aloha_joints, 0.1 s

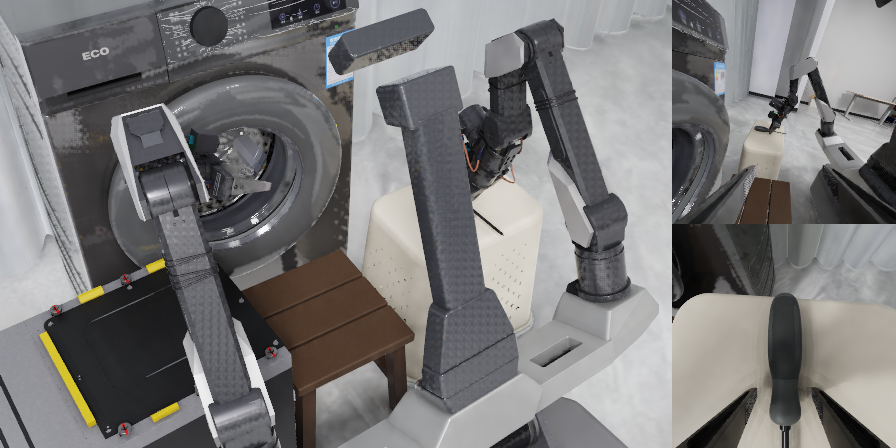R joints -4 108 -28 -33 6 -7, 311 -349 383, 34 3 -94, 7 -100 -1, 46. L joints -13 98 -87 53 -64 72, 314 122 656, -16 -91 -38, -97 7 24, 58. Camera -581 575 1467, 61 -42 -67, -56 -83 0
[-0.222, 1.717, -1.516, 0.920, -1.112, 1.261, 0.65, -0.074, 1.880, -0.481, -0.577, 0.101, -0.126, 0.52]

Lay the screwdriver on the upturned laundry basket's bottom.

[-0.222, 1.717, -1.516, 0.920, -1.112, 1.261, 0.65, -0.076, 1.878, -0.492, -0.568, 0.105, -0.126, 0.52]
